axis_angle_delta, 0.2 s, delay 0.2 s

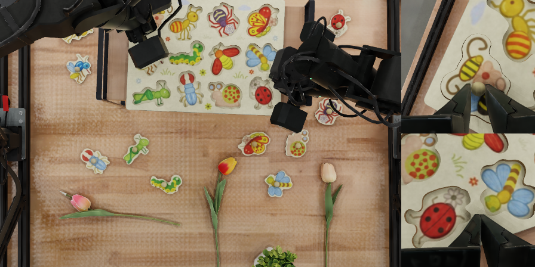R 119 -128 164, 19 52 -83, 94 -34 0, 0. L 236 116 167, 24 -25 -94, -91 -40 -13, 13. Camera 3 5 871, 1 1 -100, 0 -100 -1

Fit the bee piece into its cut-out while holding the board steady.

left position: 0.1 0.9 1.8; rotation: 0.10 0.04 -0.99 1.2; gripper: 2.6
